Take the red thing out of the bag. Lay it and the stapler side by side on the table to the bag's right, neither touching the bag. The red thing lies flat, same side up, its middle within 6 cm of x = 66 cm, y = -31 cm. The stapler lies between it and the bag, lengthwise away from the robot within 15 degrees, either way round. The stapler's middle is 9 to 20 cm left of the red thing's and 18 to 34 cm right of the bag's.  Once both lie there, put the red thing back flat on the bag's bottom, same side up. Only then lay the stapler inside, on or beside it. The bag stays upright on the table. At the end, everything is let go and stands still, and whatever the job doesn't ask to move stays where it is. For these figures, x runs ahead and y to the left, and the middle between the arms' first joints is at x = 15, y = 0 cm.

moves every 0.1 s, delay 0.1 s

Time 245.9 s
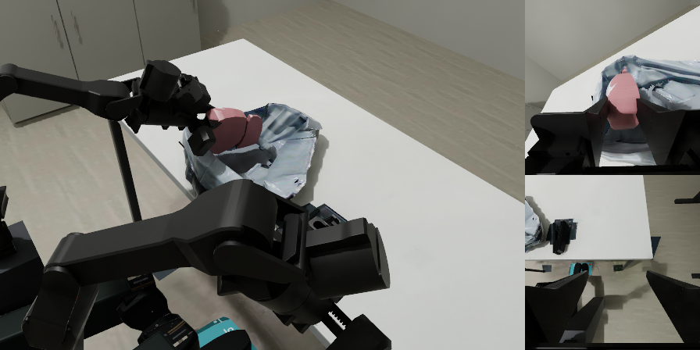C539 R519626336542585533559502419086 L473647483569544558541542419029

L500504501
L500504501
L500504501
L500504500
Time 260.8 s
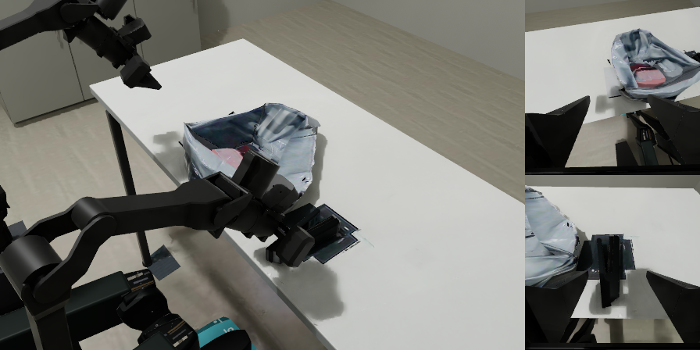C539 R512665410558569544560500420086 L435632499558577527543499410086

R500503503 L495497502
R500503504 L495497501
R500502504 L495497501
R500502504 L496497501
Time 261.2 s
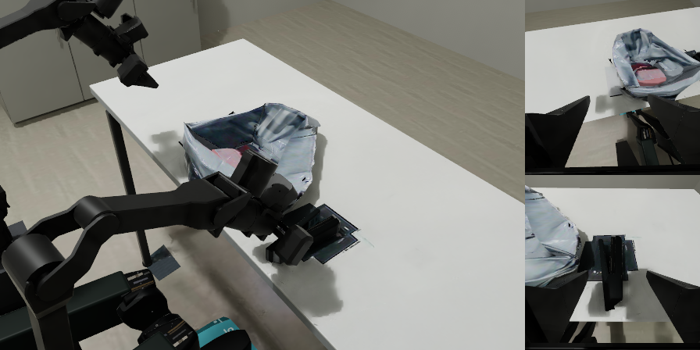C539 R512666412558568544560500420086 L433632500558577527543499410086

R500502503 L496497501
R500502503 L495497502
R501501504500500499500 L495497501
R501503504 L496498501
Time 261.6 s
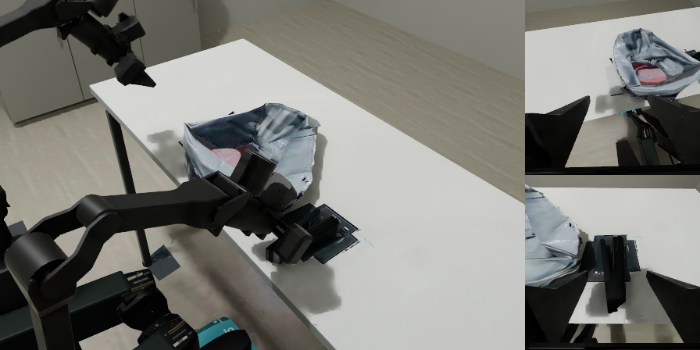C539 R512667413559568544560500420086 L432631500558577527543499410086

R500502504 L496498501500501500500
R500501503 L496497501
R500501503501500499500 L496497502
R501501502 L498497501
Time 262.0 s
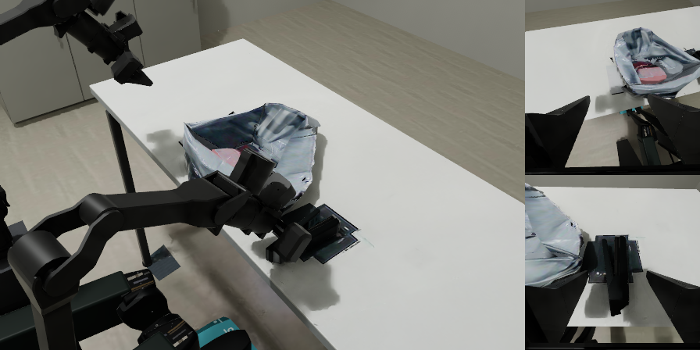C539 R512667415559568544560500420086 L431631501558577526542499409086

L499498500
L500497500
L500498500
L500498500
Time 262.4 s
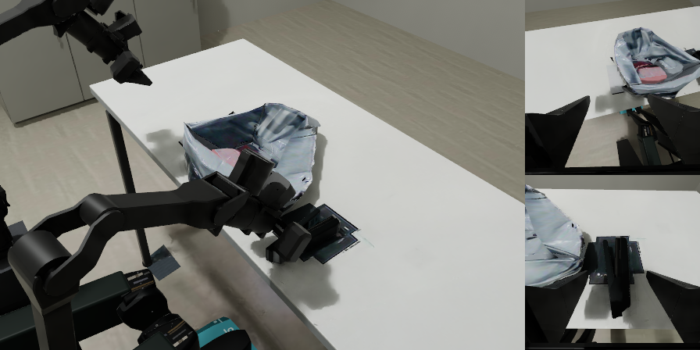C539 R512667415559567545560500420086 L430631501558577526542499409086

hold
hold
R502504501500500501482
R504509503499499501482
R505511504499499501495
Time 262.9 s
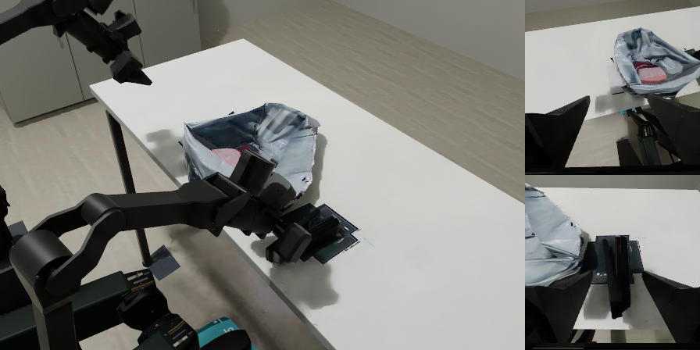C539 R512669415559568544560500420067 L430631501558577526542499409086

R505509503499499501507
R505508503
R505507503
R503506502500499500500
